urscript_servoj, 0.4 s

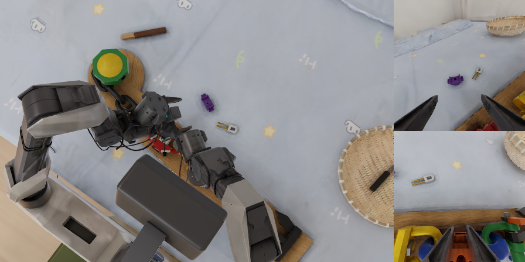R joints 56 131 -102 56 -36 64, 281 -44 75, 22 -24 -94, -13 -97 22, 20. L joints -32 104 -30 -47 10 15, 350 137 94, 63 -32 -70, -56 -82 -14, 72. Camera 167 -38 1190, 15 11 -98, 58 -82 0
servoj([0.9856, 2.2867, -1.7856, 0.9751, -0.6226, 1.1113]) # right
rq_move(201) # right
servoj([-0.5613, 1.8167, -0.5233, -0.8187, 0.1756, 0.2661]) # left
rq_move(59) # left

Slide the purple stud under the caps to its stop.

rq_move(255) # right
servoj([-0.4982, 1.9692, -0.7054, -0.7992, 0.1227, 0.0875]) # left
rq_move(49) # left
